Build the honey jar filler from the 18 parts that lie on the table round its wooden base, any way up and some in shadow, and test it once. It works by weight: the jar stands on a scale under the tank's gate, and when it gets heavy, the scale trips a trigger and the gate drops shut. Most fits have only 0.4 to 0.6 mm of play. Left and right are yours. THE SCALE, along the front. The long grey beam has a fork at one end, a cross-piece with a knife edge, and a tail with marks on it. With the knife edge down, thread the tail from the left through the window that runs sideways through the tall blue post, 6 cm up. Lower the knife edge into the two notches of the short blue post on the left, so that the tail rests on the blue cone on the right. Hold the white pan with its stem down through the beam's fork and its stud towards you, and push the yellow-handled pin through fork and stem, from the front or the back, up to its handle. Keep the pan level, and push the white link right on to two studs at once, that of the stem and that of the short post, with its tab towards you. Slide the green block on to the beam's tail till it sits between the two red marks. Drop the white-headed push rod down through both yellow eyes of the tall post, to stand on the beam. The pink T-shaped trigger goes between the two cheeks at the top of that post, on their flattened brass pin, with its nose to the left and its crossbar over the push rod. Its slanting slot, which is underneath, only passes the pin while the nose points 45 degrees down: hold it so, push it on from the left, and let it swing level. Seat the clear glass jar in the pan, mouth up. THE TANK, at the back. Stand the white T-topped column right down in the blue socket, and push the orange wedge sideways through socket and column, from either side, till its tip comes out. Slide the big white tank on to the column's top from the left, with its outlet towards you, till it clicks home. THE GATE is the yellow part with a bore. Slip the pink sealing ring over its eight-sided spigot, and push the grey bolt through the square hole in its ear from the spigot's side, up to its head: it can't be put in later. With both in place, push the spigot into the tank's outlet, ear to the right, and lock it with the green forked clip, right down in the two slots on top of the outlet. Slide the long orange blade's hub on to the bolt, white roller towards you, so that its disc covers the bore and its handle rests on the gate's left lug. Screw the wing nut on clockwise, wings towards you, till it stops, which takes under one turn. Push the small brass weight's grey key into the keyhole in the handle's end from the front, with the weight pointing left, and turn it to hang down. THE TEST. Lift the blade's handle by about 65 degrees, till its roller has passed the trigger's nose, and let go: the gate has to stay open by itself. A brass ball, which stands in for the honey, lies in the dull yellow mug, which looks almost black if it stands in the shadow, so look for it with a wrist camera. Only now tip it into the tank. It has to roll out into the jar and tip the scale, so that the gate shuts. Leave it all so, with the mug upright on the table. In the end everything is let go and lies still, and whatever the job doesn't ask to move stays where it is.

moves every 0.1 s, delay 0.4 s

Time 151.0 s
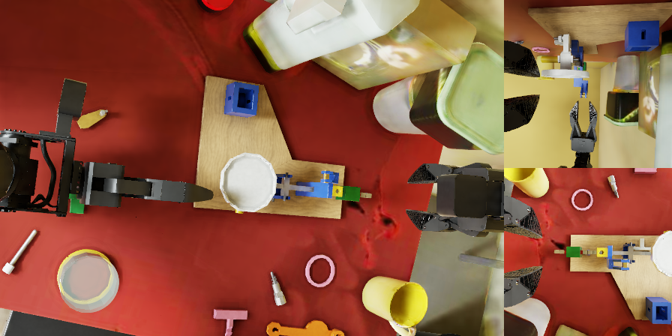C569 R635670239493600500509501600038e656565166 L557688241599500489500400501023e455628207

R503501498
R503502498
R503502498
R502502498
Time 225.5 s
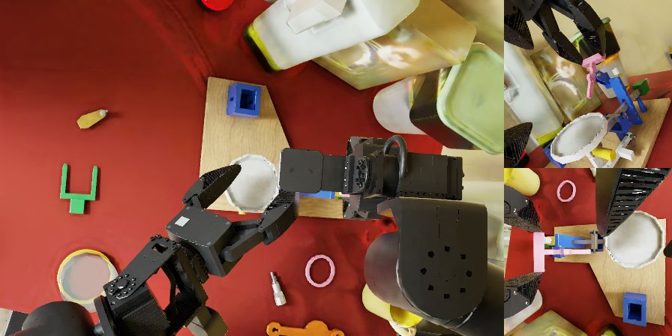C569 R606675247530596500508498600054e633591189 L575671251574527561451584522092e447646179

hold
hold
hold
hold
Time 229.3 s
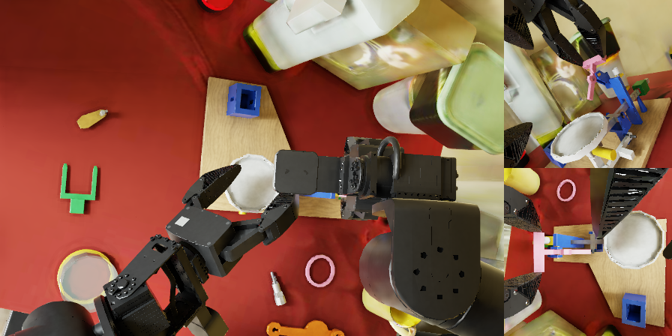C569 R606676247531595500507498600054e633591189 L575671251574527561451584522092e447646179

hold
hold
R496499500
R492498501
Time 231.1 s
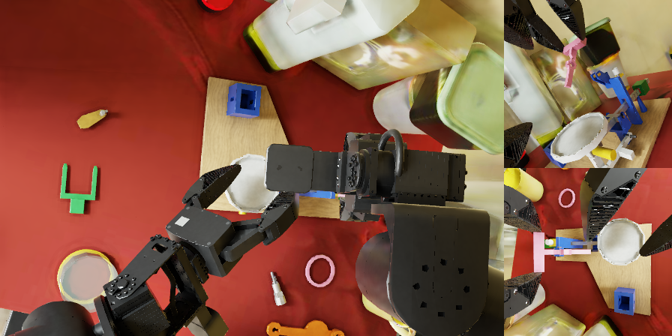C569 R599665247531595500508498600054e627585190 L575671251574527561451584522092e447646179

L502499499501501500500e500500501
L506496498504504500500e500499502
L511492497507508500500e500497505
L514489495509512499500e500495508
L516486493511515499500e500494510
L517488490513517500500e500493512
L516489486513520500500e500492513
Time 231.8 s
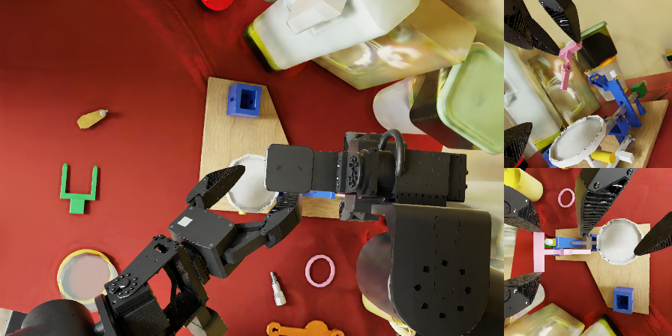C569 R598665247531595500508498600054e627585190 L578670250578524558453583529092e447646180

L512493480511523500500e500490514
L506496479510524500500e499489514
L499499478509524501500e499488515
L492502477506523502500e499487514
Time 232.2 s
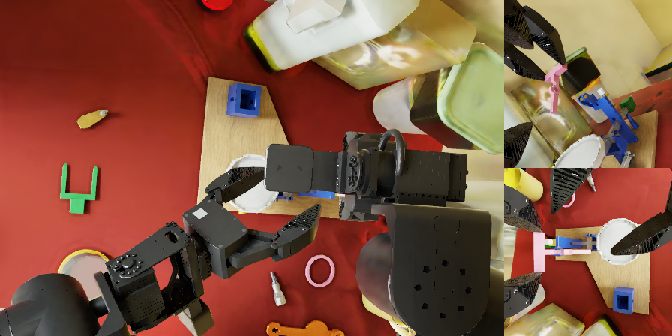C569 R598665247531595500508498600054e627585190 L586665242593514535468576556092e447643185

L485503478504523503500e499487514
L478503481501522503500e499487513
L473500485499520503500e499487512
L470498487497518503500e499487511
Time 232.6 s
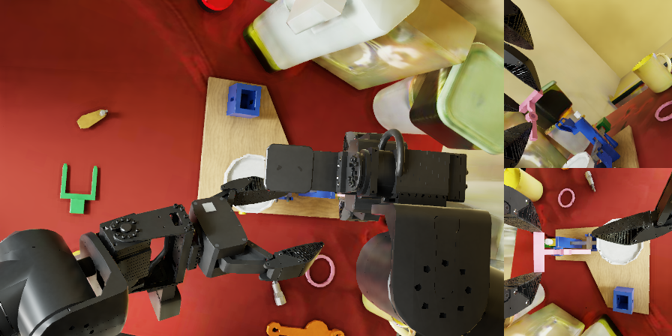C569 R598665247531595500508498600054e627585190 L585665230599512501491570571092e447638190

L469495490496516503500e499487510
L470493494495513503500e499489508
L473491497495510502500e499490506
L477491498495507501500e498492505
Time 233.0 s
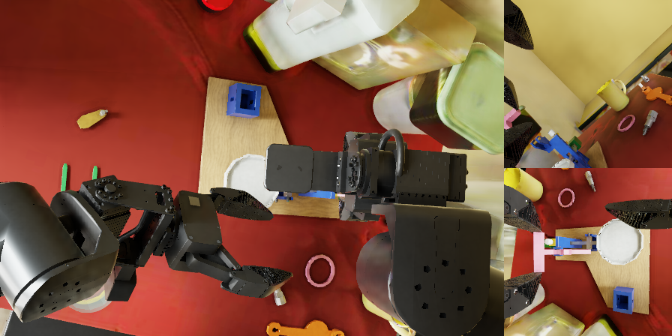C569 R598665247531595500508498600054e627585190 L574665221594515471510572568092e446633195

L483493499496505501500e499494503
L490495500498503501500e500496502
L496497502e500498501
L499499502
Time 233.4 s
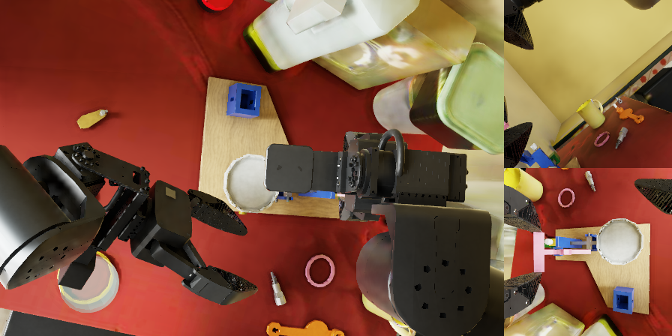C569 R598665247531595500508498600054e627585190 L564662219589514456517578560092e446630197

hold
hold
hold
R503502503501498500490e504501499
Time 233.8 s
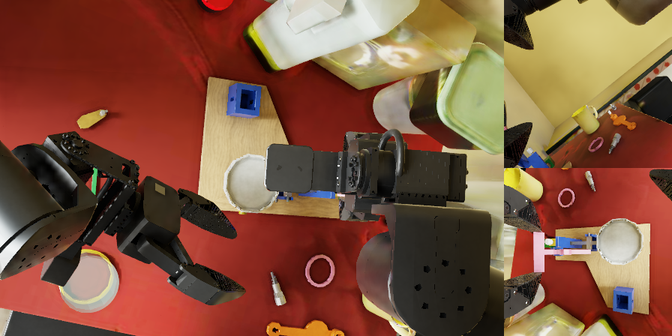C569 R598665247531595500508498600054e628585190 L562661219588514455517579559092e446629198

R511506512505493499490e514504496
R522511523511487498490e527509492
R526515528515481498490e538513487
R523517527517477499490e545517481
R515518522518475500490e547519476
R504516514518474502490e547520471
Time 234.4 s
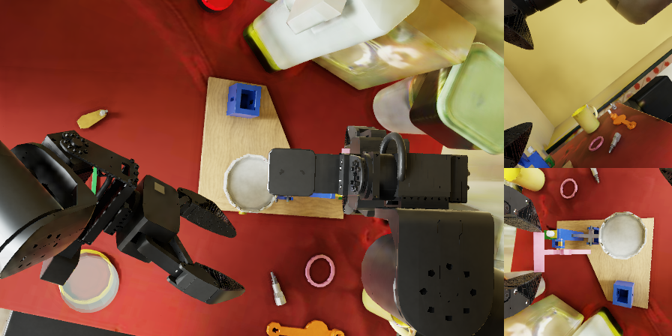C569 R603666256531594516493485599054e635587187 L562661219588515455517579559092e446629198

R493511504517474504490e544519468
R485506494516476505490e540517466
R481503486513479506490e533515469
R482503483509484505490e524511474
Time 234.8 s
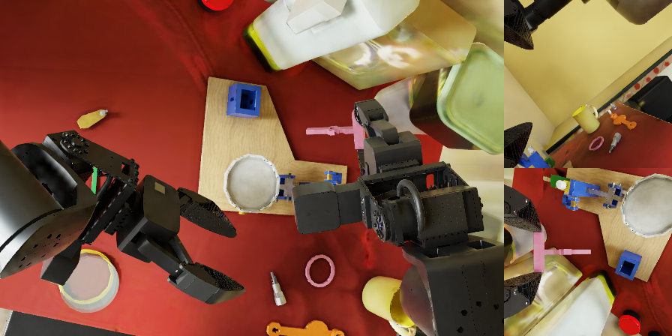C569 R605669267517584552459458581054e651593178 L562661219588515455517579559092e446629198

R490503487505491503490e514507483
R497505491501496501490e506504493
R501506495
R502505497
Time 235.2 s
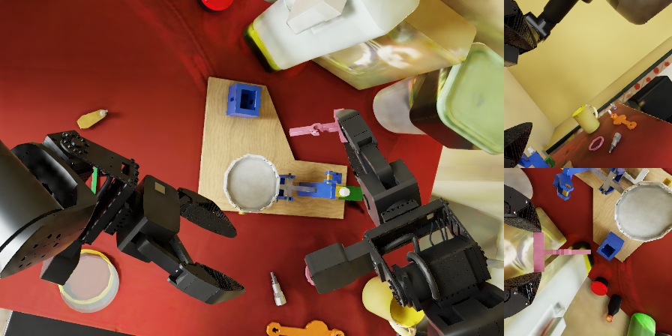C569 R598668264495573568444441558054e662598169 L562661219588515455517579559092e446629198

R501505497
R502505497
R502505497
R502504498
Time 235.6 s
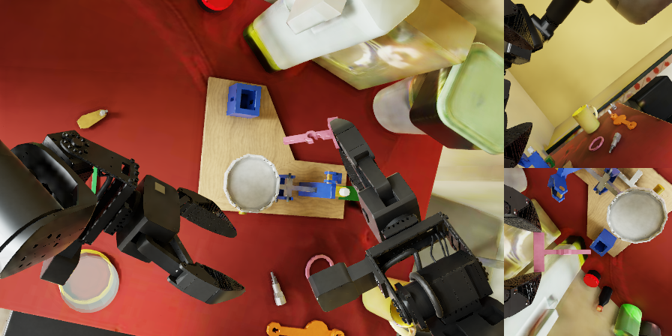C569 R597668263493572569443440556054e665599166 L562661219588515455517579559092e446629198

R500503499
hold
hold
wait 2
R500500501e500500500
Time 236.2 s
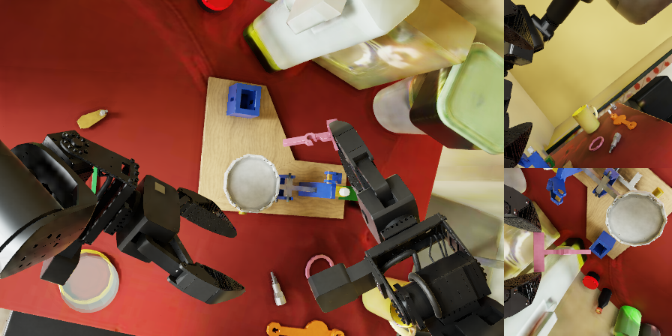C569 R597669262493573568443441557054e665599166 L562661219588515455517579559092e446629198

R500499504503499501490e501502498
R499497508506498502490e503504496
R501497510508497502490e505506493
R500495512511495503490e506507491
R501495513513494504490e507508489
R501494511514494504490e508510488
R500493508515493504490e508511486
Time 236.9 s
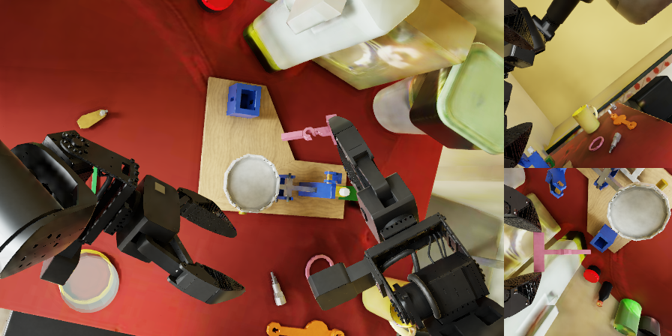C569 R596667265489566574442435550054e666600165 L562661219588515455517579559092e446629198

R497492503515491505490e509511484
R498493498516490505490e509511482
R497492492516489504490e509511481
R495495485516488504490e509511481
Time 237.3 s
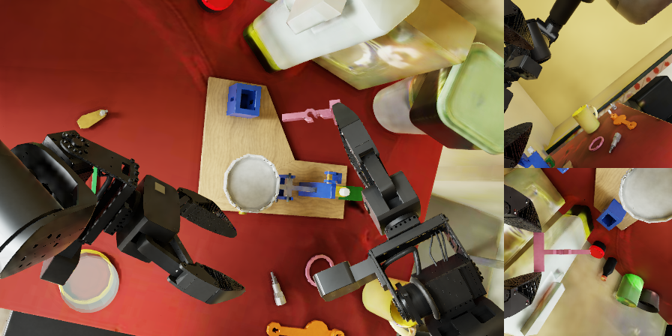C569 R594662271474545586443421524054e669604159 L562661219588515455517579559092e446629198

R494495479516487505490e508511480
R494498471514486505490e508510479
R494499465513486505490e508509479
R494499461512486505490e507508479
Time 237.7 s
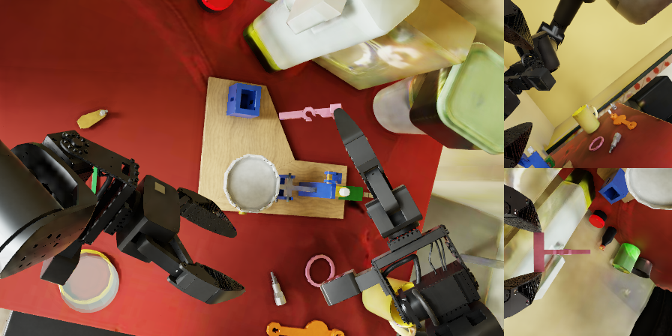C569 R590657267456520588448415492054e672609152 L562661219588515455517579559092e446629198

R494502457511485505490e506507480
R495503455510486504490e505506481
R497504454508487504490e505505482
R497504455506487505490e504504483
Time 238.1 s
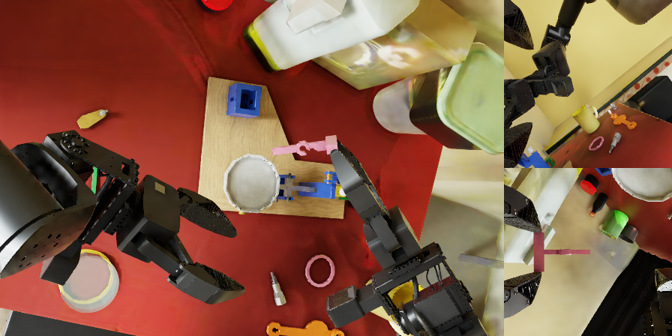C569 R586654254439501579457416467054e675612146 L562661219588515455517579559092e446629198

R499504459505489504490e503503485
R500504463504491503490e503503487
R501504469503492503490e502502489
R502503478502494502490e501502492
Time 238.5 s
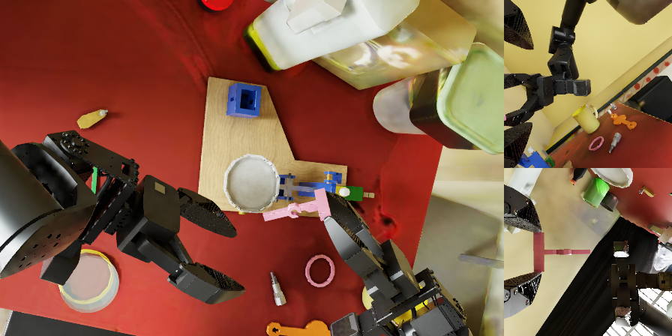C569 R583654235424485563473419448054e677614139 L562661219588515455517579559092e446629198

R502503488501497501490e501501495
R502501496e500500498
hold
hold
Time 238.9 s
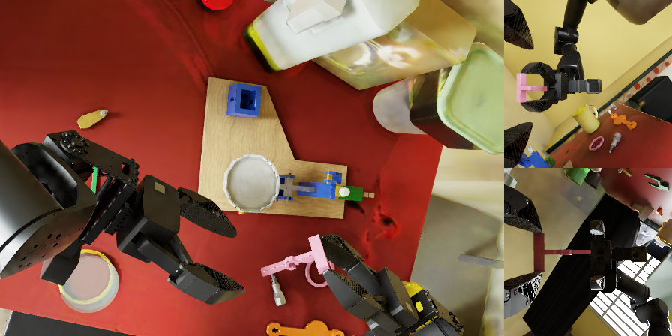C569 R582655222417479552483421441054e677615134 L562661219588515455517579559092e446629198

R502499501
R502499501
hold
hold
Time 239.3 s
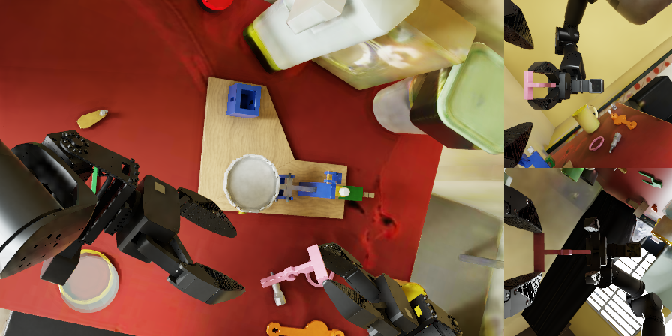C569 R583655220417478552484421441054e678615134 L562661219588515455517579559092e446629198

hold
L500500500500500500460
L500500500500500500460
L500500500500500500460
L500500500500500500460
L500500500500500500466
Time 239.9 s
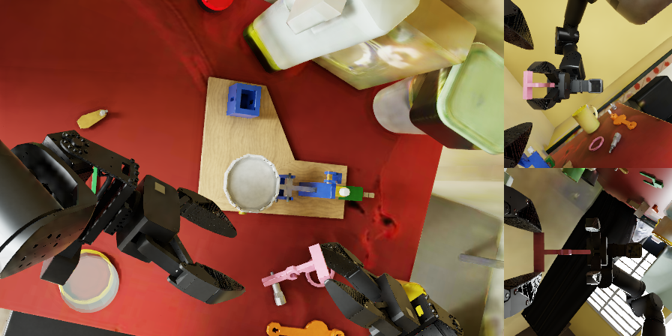C569 R583655220417478552484421441054e678615133 L562661219588515455517579559080e446629198

L500500500500500500475
L500500500500500500487
L500500500500500500495
hold
